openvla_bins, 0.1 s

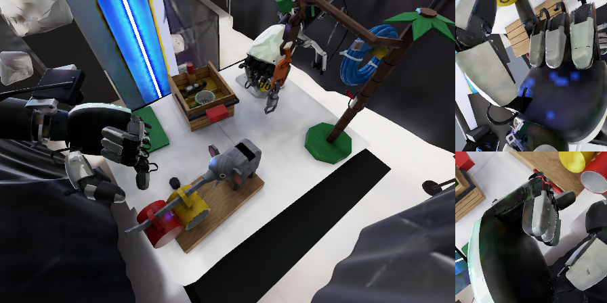R -152 59 327, 46 89 -2, -63 31 -71, 21, tips 15 95 77, 16 48 80, 15 73 13, 34 72 4, 50 73 -9. L 92 -185 555, -41 11 91, -67 64 -38, 28, tips 36 -102 67, 34 -47 69, 19 -73 9, 32 -72 -5, 47 -70 -19. Camera 402, 2 -52 -85

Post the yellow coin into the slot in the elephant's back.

129 117 128 137 128 128 82 128 128 128 128 128 128 128 128 128 128 128 128 128 128 128 126 127 124 125 120 127 0 128 128 128 128 128 128 128 128 128 128 128 128 128 128 128
